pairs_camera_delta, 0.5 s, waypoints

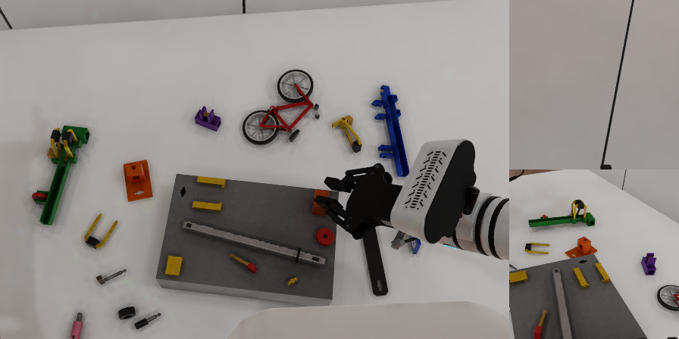R 94 30 692, -65 -12 75, 47 -84 28, 20. L -359 -95 673, -17 -95 25, 97 -21 -14, 62. Camera 753, 0 -43 -91

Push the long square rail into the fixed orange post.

R: position x=-27 y=+56 z=-16 rotation rx=-8.1 ry=-1.6 rz=-11.9 grip=-1
